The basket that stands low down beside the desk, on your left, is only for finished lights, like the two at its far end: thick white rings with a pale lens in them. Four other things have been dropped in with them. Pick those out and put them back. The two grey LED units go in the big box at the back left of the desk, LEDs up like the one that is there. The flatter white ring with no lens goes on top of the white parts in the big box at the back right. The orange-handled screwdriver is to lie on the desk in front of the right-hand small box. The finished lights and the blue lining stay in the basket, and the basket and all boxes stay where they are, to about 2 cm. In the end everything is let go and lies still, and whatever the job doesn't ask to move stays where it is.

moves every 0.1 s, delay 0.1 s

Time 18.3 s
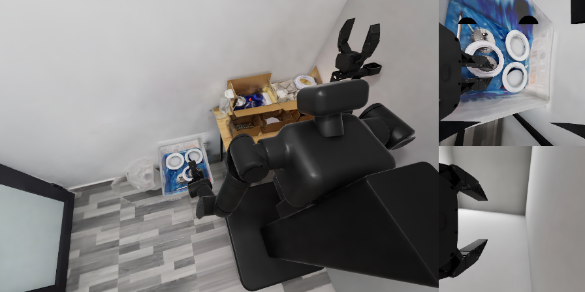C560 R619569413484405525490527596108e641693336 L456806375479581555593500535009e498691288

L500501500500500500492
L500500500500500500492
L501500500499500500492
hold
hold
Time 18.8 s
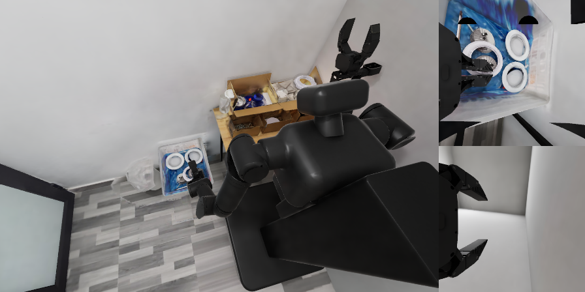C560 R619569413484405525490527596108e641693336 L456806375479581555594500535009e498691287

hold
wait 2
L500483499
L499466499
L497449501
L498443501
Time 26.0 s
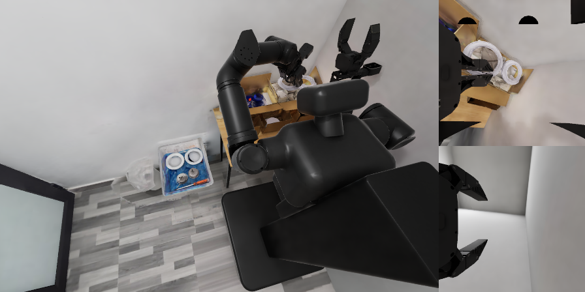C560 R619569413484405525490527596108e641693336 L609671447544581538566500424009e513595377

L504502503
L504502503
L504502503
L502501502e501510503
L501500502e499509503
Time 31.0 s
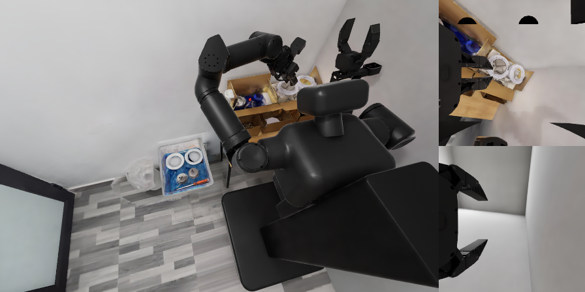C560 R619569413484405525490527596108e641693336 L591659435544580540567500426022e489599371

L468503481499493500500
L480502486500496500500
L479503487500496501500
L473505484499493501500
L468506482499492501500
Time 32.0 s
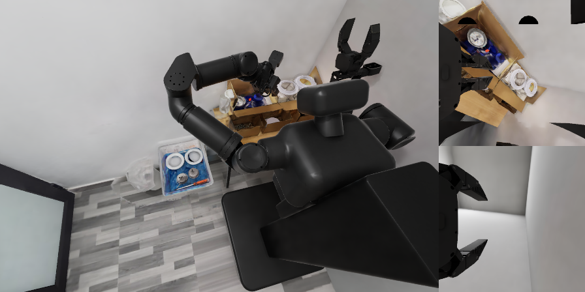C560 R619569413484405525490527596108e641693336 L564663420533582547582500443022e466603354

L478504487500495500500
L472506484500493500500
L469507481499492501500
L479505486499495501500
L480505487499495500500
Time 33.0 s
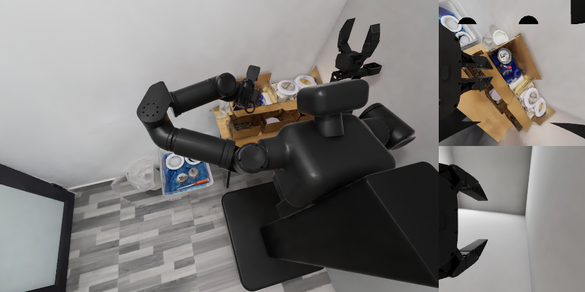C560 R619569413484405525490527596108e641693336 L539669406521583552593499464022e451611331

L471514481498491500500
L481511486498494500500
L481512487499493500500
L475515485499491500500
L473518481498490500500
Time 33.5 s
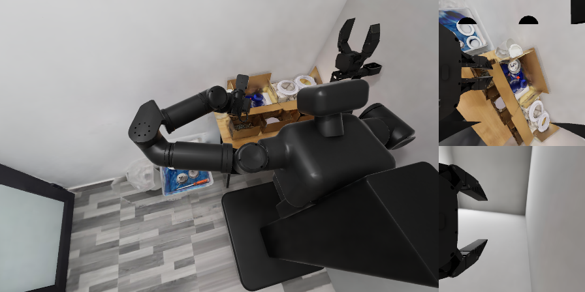C560 R619569413484405525490527596108e641693336 L526675399513584553597499478022e447617317

L482512486498493500500
L483514486498493500500
L477518484498490500500
L475521481498489500500
L484515486498493500500
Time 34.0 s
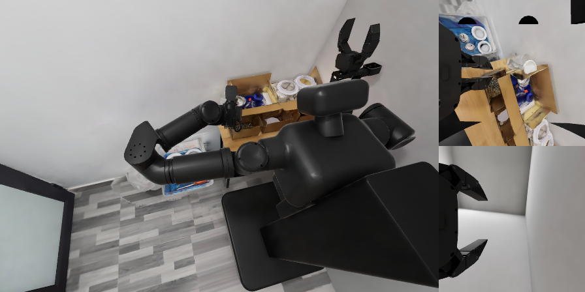C560 R619569413484405525490527596108e641693336 L514683392504585552600499494022e446623302

L485516486498493499500
L479520485498490499500
L478525482497489499500
L486518487498492500500
L487519486498492499500
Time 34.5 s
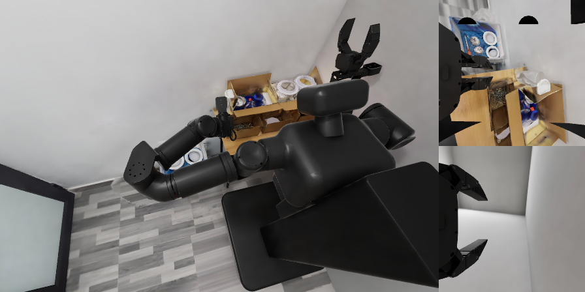C560 R619569413484405525490527596108e641693336 L504692386496587550600499509022e448628289

L483523485498490499500
L481528482497488499500
L488520487497492499500
L489521487497492499500
L482525488498489499500
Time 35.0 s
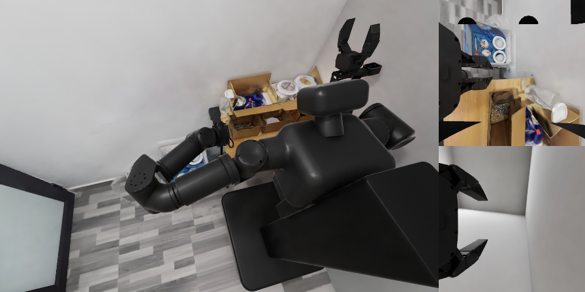C560 R619569413484405525490527596108e641693336 L496703381489588547597499525022e450630281

L481530483497488499500e507507485
L487521488497492499500e505507490
L488521490498491499508
L483526491499488499508
L482533486497488498506
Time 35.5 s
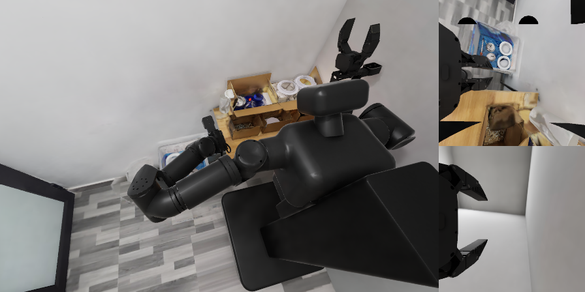C560 R619569413484405525490527596108e641693336 L487715375482589542590499543027e452632278

L488523489497492499500
L489523491498492500509
L486528492498489499509
L484535488497488498507
L489524491498492499500
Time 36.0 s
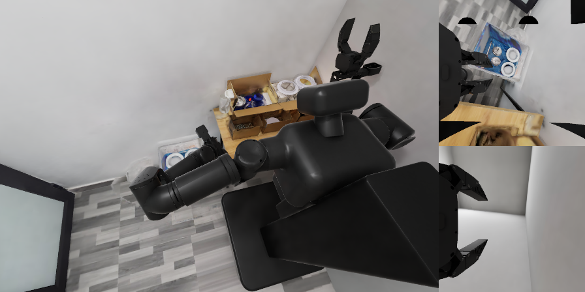C560 R619569413484405525490527596108e641693336 L480729372476590535581498559037e450633283

L490525492498492500512
L488530495498489499512
L486535492497489499509
L490523494498492500500
L491525494498492499515
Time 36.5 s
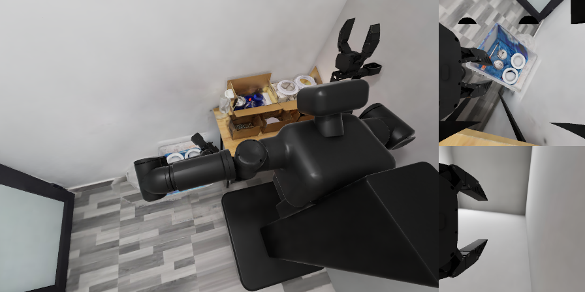C560 R619569413484405525490527596108e641693336 L474742369472592529570499571048e447633298

L490532496499490498515
L487536495498489500511
L492525494498493500500
L492524498499493500516
L489531498498489499516
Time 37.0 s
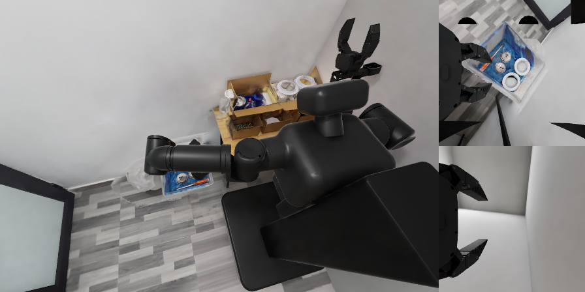C560 R619569413484405525490527596108e641693336 L469756368470593522557499582066e448637316

L489534500498489499512
L492523500499493500505
L492523500500494500514
L490530500500491499513
L488534500499490500510
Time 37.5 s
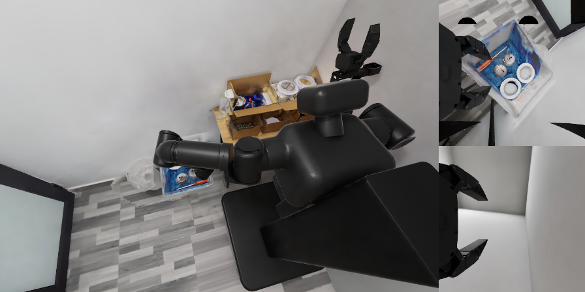C560 R619569413484405525490527596108e641693336 L465771368469594516543499590086e452645325

L491523501499494500500
L491523501500496500507
L490529501500495500506
L491530500499496500505
L491524501499497500500
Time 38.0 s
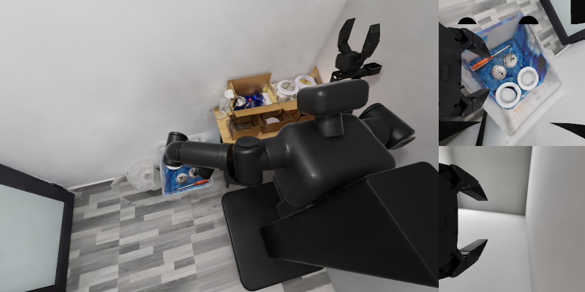C560 R619569413484405525490527596108e641693336 L460786369468594512535499594095e457654330

L492519500
L494515501
L495513500
L495510500
L496508500
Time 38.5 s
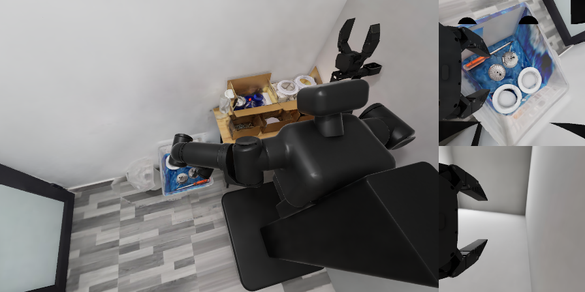C560 R619569413484405525490527596108e641693336 L458793370468594511533500594095e460659331

L497507499e502507495
L498506500e502507494
L497506498
L496505499
L498505499
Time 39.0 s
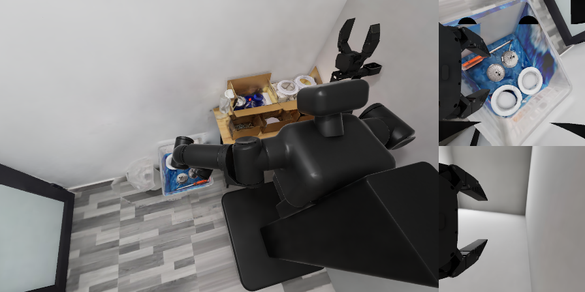C560 R619569413484405525490527596108e641693336 L457796370468594511533500594095e461661330

L499503499
hold
hold
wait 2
L494514501
L490527502
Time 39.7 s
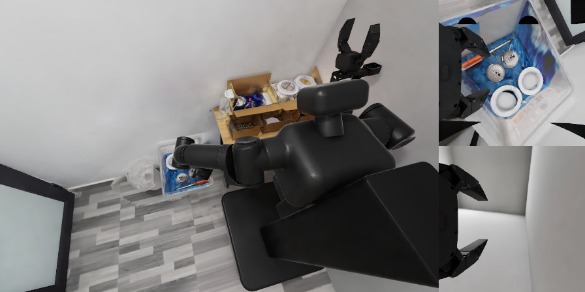C560 R619569413484405525490527596108e641693336 L456799371468594511533500594095e463664331

L490520501
L490517500
L491519502e513517495
L493515501e511515493
L492513498
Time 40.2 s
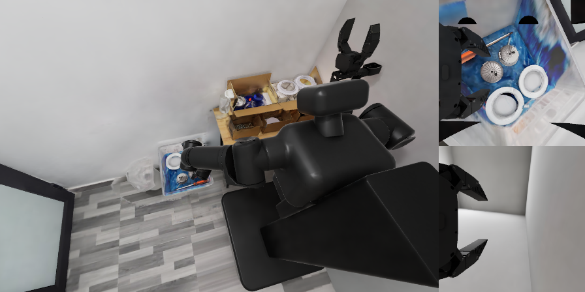C560 R619569413484405525490527596108e641693336 L452809372468594511533500594095e469671331

L495512500
L496510501
L496505500
L496505500
L497506501
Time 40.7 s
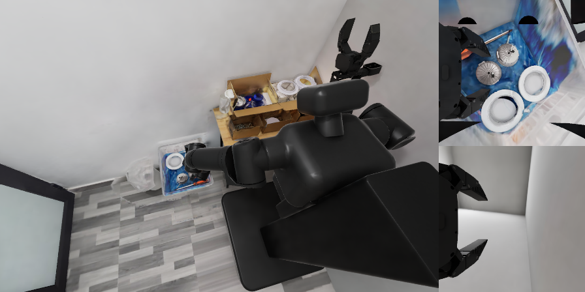C560 R619569413484405525490527596108e641693336 L450814372468594511533500594095e474675331

L498506501e506508494
L497505500e505507493
L497505498
L498505500
L499503501
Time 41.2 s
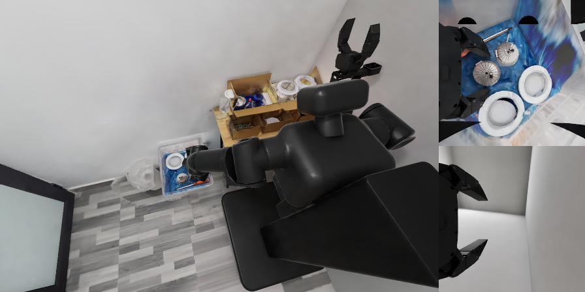C560 R619569413484405525490527596108e641693336 L450817373468594511533500594095e476678330

L498501499500500500463
L499500500500500500463
L499500500500500500469
L499500500500500500479
L500500500500500500478
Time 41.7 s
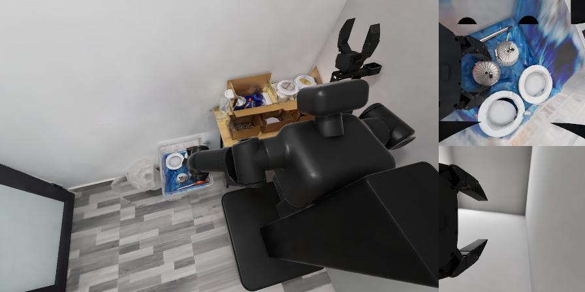C560 R619569413484405525490527596108e641693336 L449817372468594511533500594081e474675329

L500500500500500500478
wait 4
L500482500
L500464500
L499449503
L504443504
L506441504502504499490
L507440505503508500490
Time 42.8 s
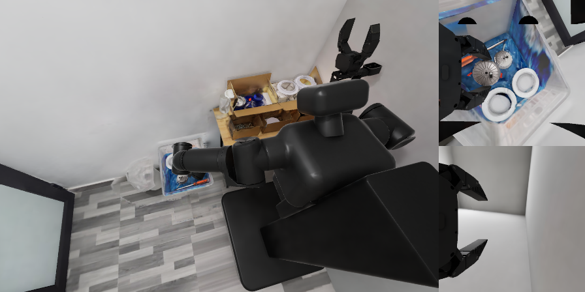C560 R619569413484405525490527596108e641693336 L449793372468594512535500594081e459660322

L508445503503514500490
L510450504504517499490
L509459501504518500490
L509466502504518500490
L508469502504518500490
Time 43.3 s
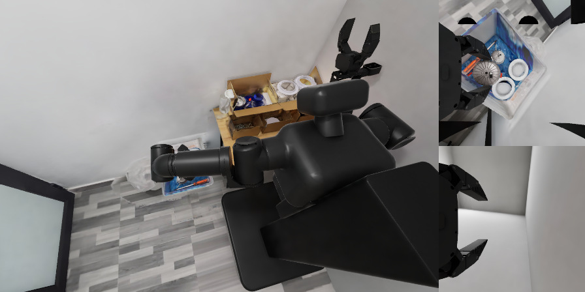C560 R619569413484405525490527596108e641693336 L453769373473592527562495578081e449642308

L507468504505519500490
L507469503505518501490
L507469502504518501490
L508468504504519500490
L505466506505518500490
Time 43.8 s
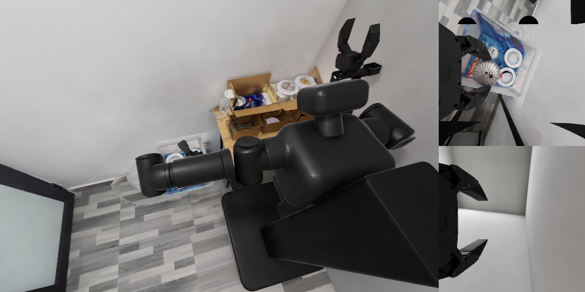C560 R619569413484405525490527596108e641693336 L458754374486590541586491550081e447631294

L506466506506518501490
L506466506506518501490
L507467505505518501490
L506467506505518501490
L506467506505518501490
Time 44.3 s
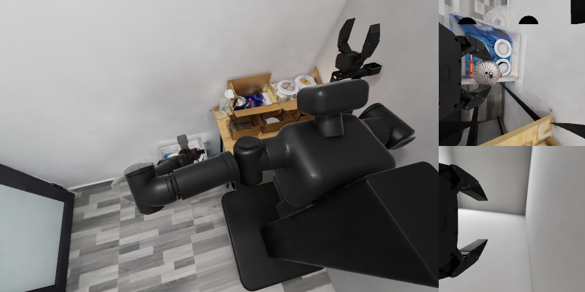C560 R619569413484405525490527596108e641693336 L462739375502586551598488517081e450622281

L505466506505518501490
L506466505505519501490
L506466505506519501490
L506467505506518501490e507495486
L506468503505518502490e506497488
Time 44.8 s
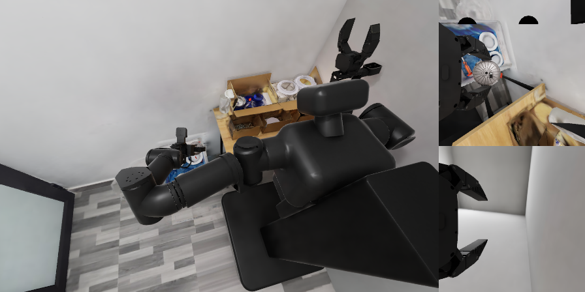C560 R619569413484405525490527596108e641693336 L466723376520582554597489481081e453617274

L508466506506518501490
L509465507507518501490
L511464506508518501490
L513464506508517500490
L517463507509517500490
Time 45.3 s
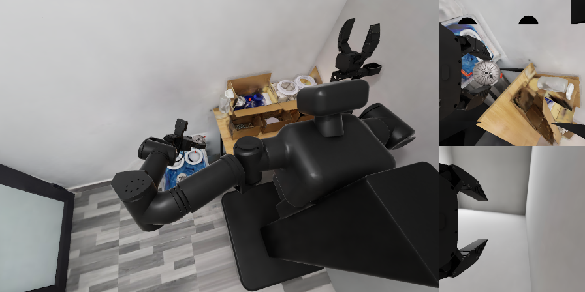C560 R619569413484405525490527596108e641693336 L473706378538576553585493448081e455615271

L518462508510517500490
L521462508510517499490
L522461508511516499490
L512476506507509499490
L503492503503503500490
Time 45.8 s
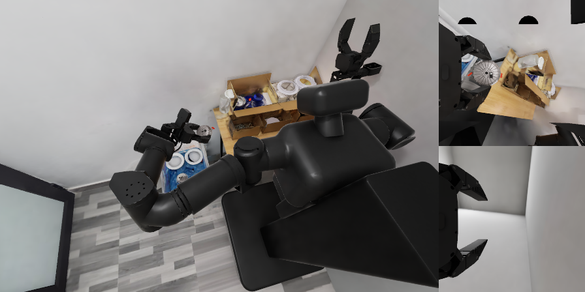C560 R619569413484405525490527596108e641693336 L482689380554567551568501427081e455615270

hold
hold
hold
L512483504505506499490
L524468507510513497490
L531460510513515497490
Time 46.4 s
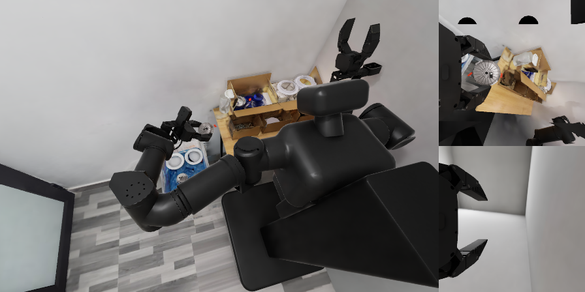C560 R619569413484405525490527596108e641693336 L487683382561562550561505421081e455616271

L531460510513514497490
L535460509514514496490
L537459509514514494490
L539460509514513494490
L540460510515512494490
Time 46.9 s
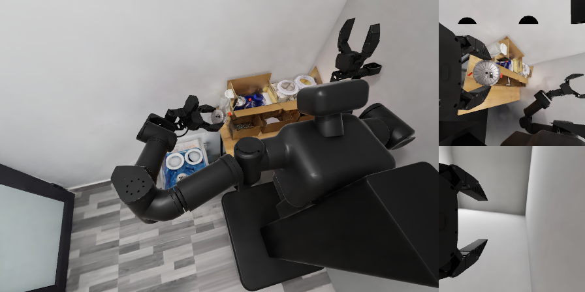C560 R619569413484405525490527596108e641693336 L505663386577544546541521411080e452619277

L542459510515512493490
L542460510515511492490
L543461510515510492490
L544461509515510491490
L544460509515511491490
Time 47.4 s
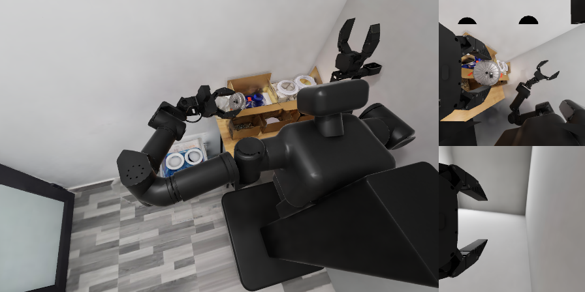C560 R619569413484405525490527596108e641693336 L527642392590520539528541413080e448623291

L543461510514511492490
L542461511515510492490
L542460510516510492490
L542461510515510492490
L542461511515509491490
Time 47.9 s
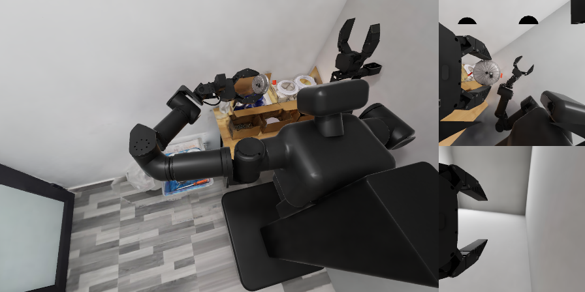C560 R619569413484405525490527596108e641693336 L550622397597498523519560422080e447627315

L541461510515509491490
L541461510515510492490e518497560
L541460511515510492490e525495562
L541462512515510492490
L541461512514509492490
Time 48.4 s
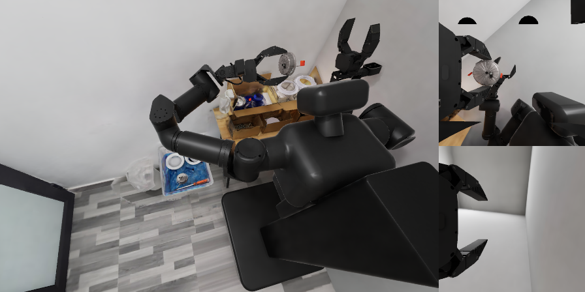C560 R619569413484405525490527596108e641693336 L572603401598479501517576438080e458627345

L542459512514508492490
L543459511512507493490
L543461512509505494490
L545463510506503496490
L546465509503501498490
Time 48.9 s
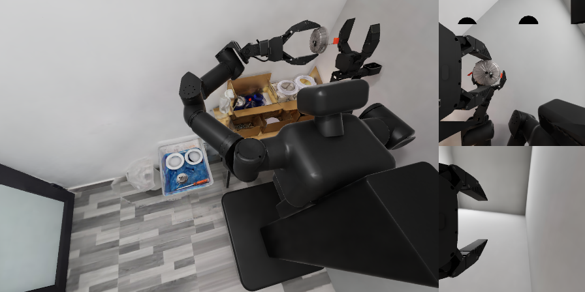C560 R619569413484405525490527596108e641693336 L595584406594470485518585450080e479625369

L540473507
L534480506
L520489505
L518493504
L520494506
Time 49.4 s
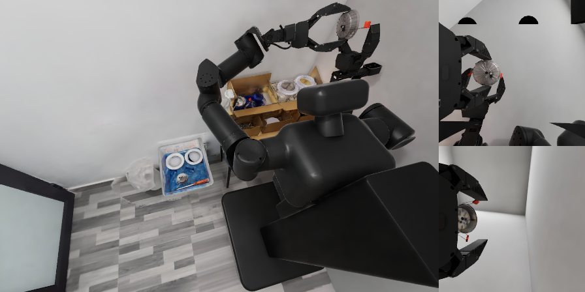C560 R619569413484405525490527596108e641693336 L611576409594470484519585451080e493620376

L521494503
L511495503
L509496503
L510496503
L510496502e507493502
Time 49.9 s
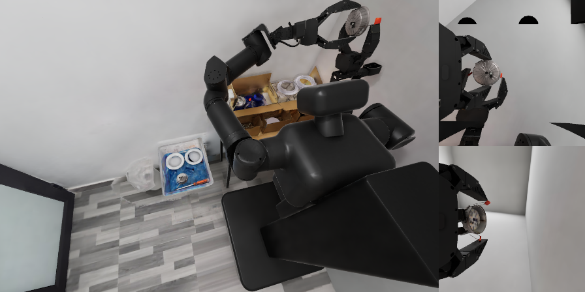C560 R619569413484405525490527596108e641693336 L619575410594470484518585451080e499618379

L507496502e505493501
L506498502
L506498501
L506498501
L506498502
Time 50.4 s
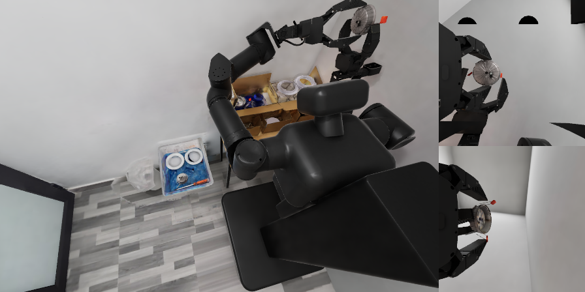C560 R619569413484405525490527596108e641693336 L622574410594470484519585451080e502617379

L505498502
L502498501
hold
hold
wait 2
R500500500500500500460
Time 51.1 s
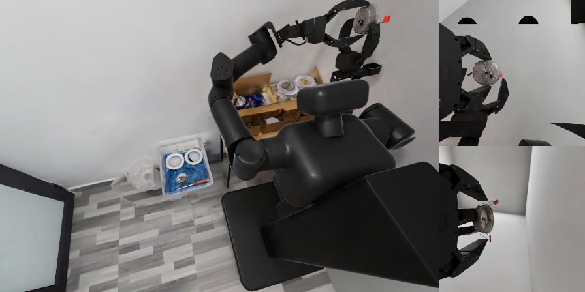C560 R619569413484405525490527596108e641693336 L624574411594470484519585451080e504617380

R500500500500500500460
R500500500500500500461
R500500500500500500476
R499500501499500499483
R499500501499500499483
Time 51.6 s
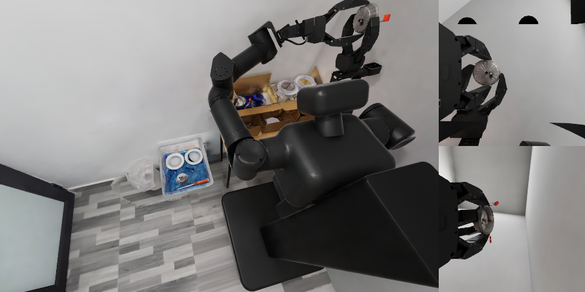C560 R619569413483405525490527596082e641693336 L623573411594470485519585451080e504616380

R500500500500500500483
hold
hold
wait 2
L501501500500500500519
L501501500500500500519
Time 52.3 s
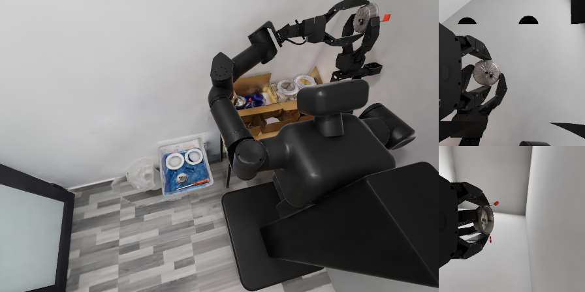C560 R618569412483405525490527596082e642693336 L623573411594470485519585451081e504616380

L500501500500500500516
L500500501499500500507
hold
L500499503
L500499503
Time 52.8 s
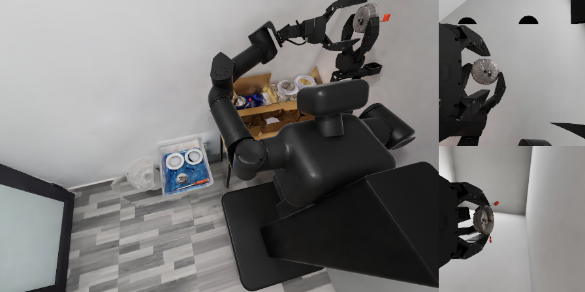C560 R618569413483405525490527596082e642693336 L624574410594470484518585451098e501617379

L500499503
L486501501
L472503499
L465504500
L470505498
L475504498
L480503499
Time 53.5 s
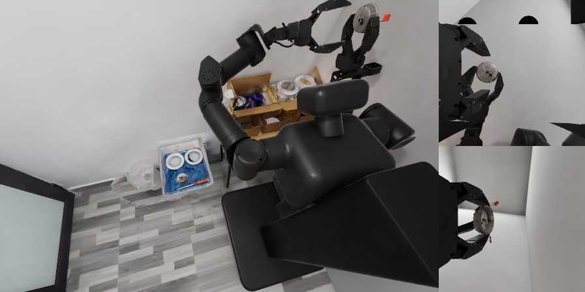C560 R618569413483405525490527596082e642693336 L609575408594470484519586452098e492618376

L489502501
L491502502
L490502501
L489501503
L491501502
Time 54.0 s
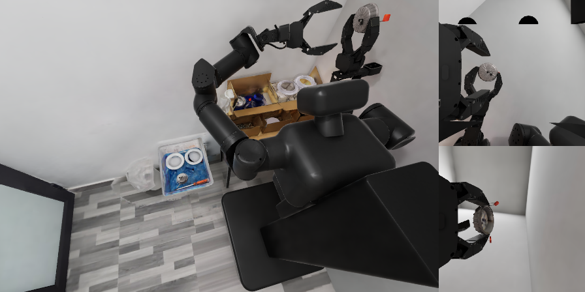C560 R618569413483405525490527596082e642693336 L604576407594471484518586452098e487619374

L492501502
L493501502
L494501502
L494501503
L494501503
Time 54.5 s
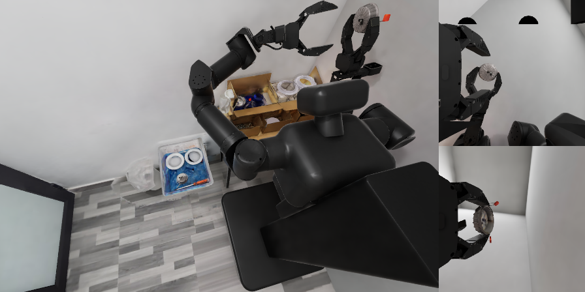C560 R618569413483405525490527596082e642693336 L601576406594471484518586452098e485619373

L496501503
L498500503
L499500503
L499500503
L499500503
L499500503
L500500503
L500500502
L500500502
L500500502
L500500502
L500500502
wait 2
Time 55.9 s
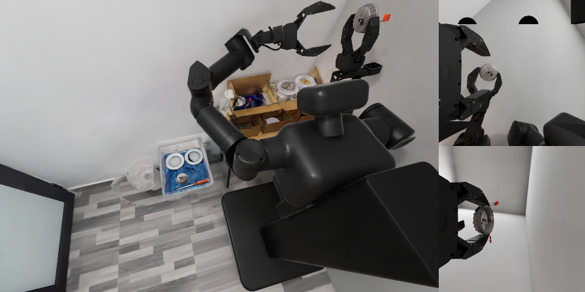C560 R618569413483405525490527596082e641693336 L600577407594470484519585451098e484620372

hold
R500500500503521494490
R500500500503521494490e502500502 Le500500500
R501500500505527494490e502500505
R497501501508542488490
R498500502509547488490
R501500502505527494490e504499510 Le500500500
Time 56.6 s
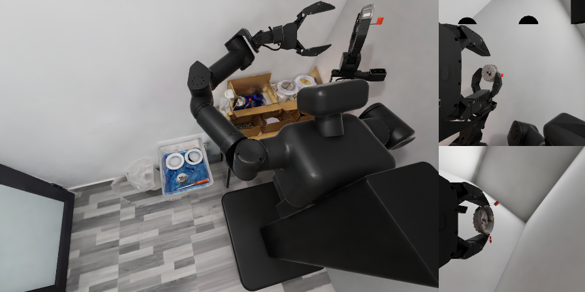C560 R618569412482405525558511581082e638694338 L600577407594470484519585451098e484620372

R501500502504527494490e513498512
R496500501507543487490
R499500502509549487490
R503500503509549488490e502498511
R504500503509549488490e511498509
